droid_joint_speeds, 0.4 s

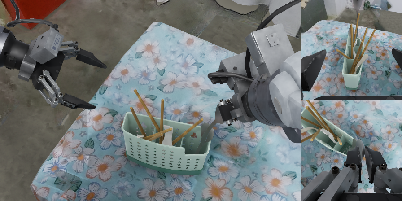R joints 67 55 -122 99 103 -21 -15, 548 -130 281, 31 38 -87, 80 -60 2, 10. L joints -24 -19 80 -111 -67 -1 22, 462 90 292, 36 -83 -42, -92 -40 0, 95. Camera 159 -217 868, 47 30 -83, 54 -84 0

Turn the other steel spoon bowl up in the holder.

[-0.26, 0.06, 0.01, -0.02, -0.01, 0.17, 0.18, 1.00, 0.00, 0.00, 0.00, 0.00, 0.00, 0.00, 0.00, 0.04]
